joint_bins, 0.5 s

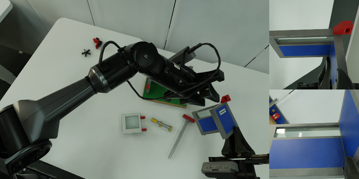R joints 8 78 -9 -5 -63 -57, 324 -233 251, 97 25 -6, 18 -51 84, 12. L joints -35 121 -116 -50 56 -30, 369 -132 316, 5 -84 -55, 16 -53 83, 33. Camera 164 -1 733, 38 13 -92, 31 -95 0

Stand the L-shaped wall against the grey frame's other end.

127 128 128 127 127 128 0 128 128 128 128 128 128 87
